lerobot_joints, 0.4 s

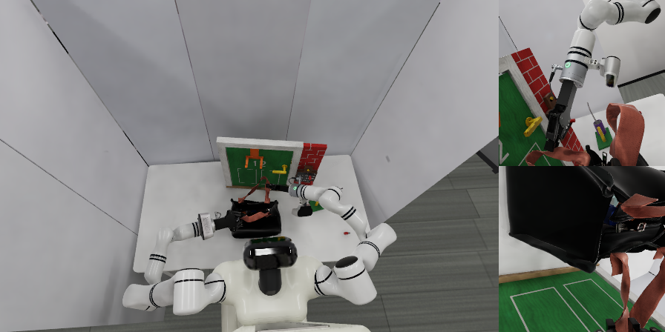R joints 29 89 -109 -97 -113 -50 34, 440 -57 232, 47 62 -63, -23 77 59, 19. L joints 2 -90 100 98 64 63 -72, 284 75 267, 27 -92 -30, -90 -13 -41, 14. Camera -85 50 1371, 49 -1 -87, -6 -100 -2
{"right_j1.pos": 29.3, "right_j2.pos": 88.7, "right_j3.pos": -108.8, "right_j4.pos": -96.8, "right_j5.pos": -112.5, "right_j6.pos": -50.5, "right_j7.pos": 33.7, "right_grip.pos": 31, "left_j1.pos": 2.2, "left_j2.pos": -90.2, "left_j3.pos": 100.4, "left_j4.pos": 98.4, "left_j5.pos": 64.4, "left_j6.pos": 62.6, "left_j7.pos": -72.3, "left_grip.pos": 24}

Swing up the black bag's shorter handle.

{"right_j1.pos": 21.1, "right_j2.pos": 89.3, "right_j3.pos": -109.0, "right_j4.pos": -98.6, "right_j5.pos": -102.9, "right_j6.pos": -43.0, "right_j7.pos": 14.6, "right_grip.pos": 23, "left_j1.pos": 2.2, "left_j2.pos": -90.2, "left_j3.pos": 100.4, "left_j4.pos": 98.4, "left_j5.pos": 64.4, "left_j6.pos": 62.6, "left_j7.pos": -72.3, "left_grip.pos": 0}
